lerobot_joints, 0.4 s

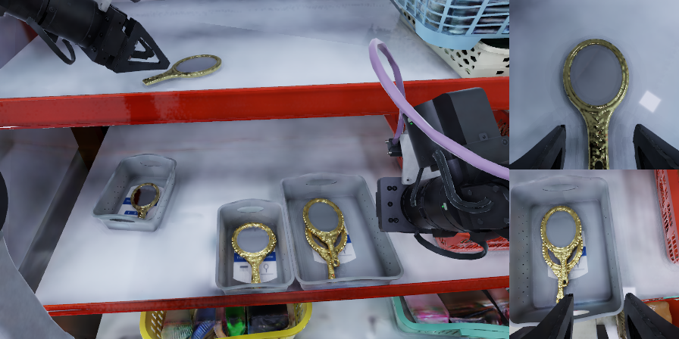R joints 19 51 44 -45 12 15, 251 -178 201, 65 1 -76, 1 -100 0, 34. L joints 9 96 114 -77 42 48, 378 177 371, 48 -60 -64, -78 -63 1, 45. Camera -85 3 567, 75 5 -66, 5 -100 -2
{"right_j1.pos": 19.4, "right_j2.pos": 50.8, "right_j3.pos": 44.3, "right_j4.pos": -44.5, "right_j5.pos": 11.8, "right_j6.pos": 14.6, "right_grip.pos": 37, "left_j1.pos": 8.9, "left_j2.pos": 96.4, "left_j3.pos": 113.8, "left_j4.pos": -77.4, "left_j5.pos": 41.7, "left_j6.pos": 48.4, "left_grip.pos": 50}

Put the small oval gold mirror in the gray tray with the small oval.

{"right_j1.pos": 19.4, "right_j2.pos": 50.8, "right_j3.pos": 44.3, "right_j4.pos": -44.5, "right_j5.pos": 11.8, "right_j6.pos": 14.6, "right_grip.pos": 38, "left_j1.pos": 7.5, "left_j2.pos": 95.6, "left_j3.pos": 109.0, "left_j4.pos": -75.4, "left_j5.pos": 37.5, "left_j6.pos": 47.9, "left_grip.pos": 49}
